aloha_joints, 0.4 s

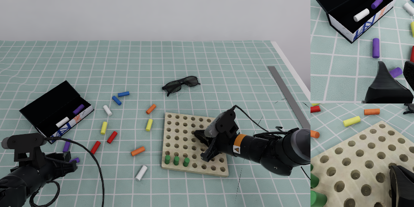R joints 16 109 -28 -37 -46 10, 331 -113 25, 58 60 -55, 72 -70 -1, 0. L joints -12 71 -8 -5 -16 -9, 251 266 53, 71 -7 -70, 3 -99 14, 30. Camera 25 32 554, 63 -2 -78, -2 -100 2
[-0.212, 1.238, -0.141, -0.089, -0.286, -0.153, 0.30, 0.272, 1.896, -0.489, -0.641, -0.808, 0.173, 0.00]

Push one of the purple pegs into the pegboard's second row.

[-0.161, 1.305, -0.113, -0.051, -0.399, -0.055, 0.31, 0.276, 1.893, -0.494, -0.653, -0.776, 0.188, 0.00]
